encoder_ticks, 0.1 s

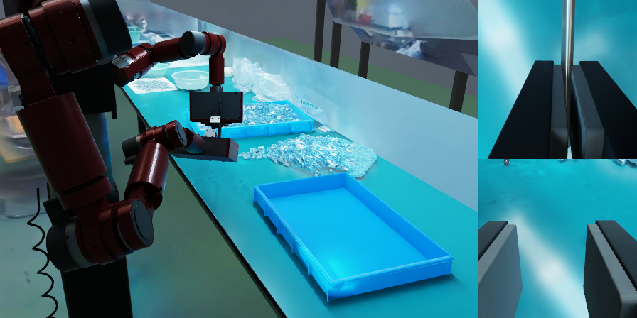R joints 105 -73 23 108 -2 -42 -156, 329 -98 116, 53 68 -51, 80 -60 3, 24. L joints -123 -112 147 -69 -29 94 50, 382 44 91, -11 -24 -97, -91 42 0, 3. Camera -41 -1166 584, 35 85 -39, 93 -38 0
3247,1213,2310,3272,2024,1571,274,24,649,768,3723,1268,1721,3123,2618,3

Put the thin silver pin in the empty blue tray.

3318,1183,2236,3195,2051,1654,309,20,675,770,3708,1231,1725,3141,2641,0
